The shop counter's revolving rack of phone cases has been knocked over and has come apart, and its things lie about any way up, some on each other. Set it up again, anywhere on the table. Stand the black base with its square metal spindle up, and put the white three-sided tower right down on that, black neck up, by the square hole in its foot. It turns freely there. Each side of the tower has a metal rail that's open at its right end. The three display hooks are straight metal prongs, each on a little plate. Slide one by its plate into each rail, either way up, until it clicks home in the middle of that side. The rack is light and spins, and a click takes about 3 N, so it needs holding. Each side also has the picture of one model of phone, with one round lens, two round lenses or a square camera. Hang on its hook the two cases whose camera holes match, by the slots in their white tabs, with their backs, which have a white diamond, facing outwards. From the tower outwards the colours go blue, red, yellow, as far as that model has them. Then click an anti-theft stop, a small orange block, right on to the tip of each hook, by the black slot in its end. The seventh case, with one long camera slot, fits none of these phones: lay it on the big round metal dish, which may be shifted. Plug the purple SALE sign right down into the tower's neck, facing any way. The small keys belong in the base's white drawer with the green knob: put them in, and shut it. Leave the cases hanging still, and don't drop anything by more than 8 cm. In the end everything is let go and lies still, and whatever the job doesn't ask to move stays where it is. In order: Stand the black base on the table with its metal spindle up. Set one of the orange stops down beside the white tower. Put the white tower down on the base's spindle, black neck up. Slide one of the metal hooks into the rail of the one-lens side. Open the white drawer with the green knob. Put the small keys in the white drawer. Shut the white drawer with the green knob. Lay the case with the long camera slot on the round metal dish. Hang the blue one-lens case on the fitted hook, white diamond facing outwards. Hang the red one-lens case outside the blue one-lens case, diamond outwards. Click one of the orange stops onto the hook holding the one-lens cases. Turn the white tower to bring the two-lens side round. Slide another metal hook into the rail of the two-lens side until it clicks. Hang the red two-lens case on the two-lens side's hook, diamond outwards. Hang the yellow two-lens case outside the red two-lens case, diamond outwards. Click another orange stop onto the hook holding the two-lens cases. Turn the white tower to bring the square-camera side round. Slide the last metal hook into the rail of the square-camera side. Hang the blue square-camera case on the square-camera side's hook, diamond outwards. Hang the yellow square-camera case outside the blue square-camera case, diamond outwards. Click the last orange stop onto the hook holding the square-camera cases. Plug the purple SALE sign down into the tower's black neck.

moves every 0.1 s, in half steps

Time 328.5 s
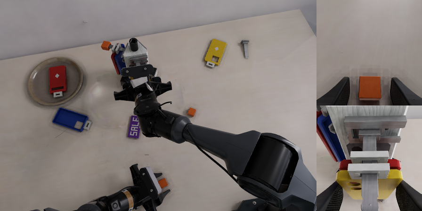C567 R489663335484563576598500520059 L506692261570563533542500409047

R500498500500500500518 L500500500500500500460
R500500500500500500518 L500500500500500500460
R500500500500500500515 L500500500500500500469
L500500500500500500478
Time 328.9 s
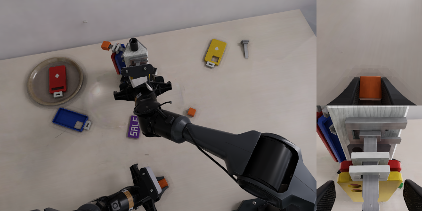C567 R489663335484563576598500520076 L506692261570563533542500409024

L500500500500500500478
L500500500500500500478
hold
R500492488 L500486498
R503484476 L499474496
R506474462 L498454498
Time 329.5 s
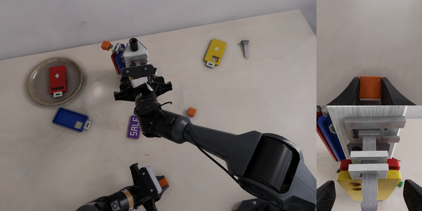C567 R489662334484563576598500520076 L507689262571562534543501410024

R510462451 L496444497
R515448446 L494442501495496505490
R520438443 L492442507492492509490
R525426466495500497500 L487458522489482512490
